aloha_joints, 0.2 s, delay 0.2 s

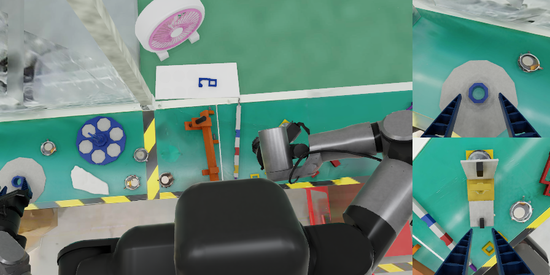R joints -67 -62 95 -129 133 -75 -130, 239 -198 73, 12 -12 -98, -69 -72 0, 30. L joints 25 24 40 -90 -111 -45 -48, 212 594 51, 67 22 -71, 32 -95 1, 59. Camera 129 3 1147, 17 -1 -99, -8 -100 0
[0.437, 0.418, 0.705, -1.563, -1.936, -0.783, -0.844, 0.59, -1.169, -1.081, 1.651, -2.258, 2.319, -1.314, -2.277, 0.30]

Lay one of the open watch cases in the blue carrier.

[0.495, 0.415, 0.728, -1.656, -1.946, -0.817, -0.896, 0.60, -1.169, -1.081, 1.651, -2.258, 2.319, -1.314, -2.277, 0.30]
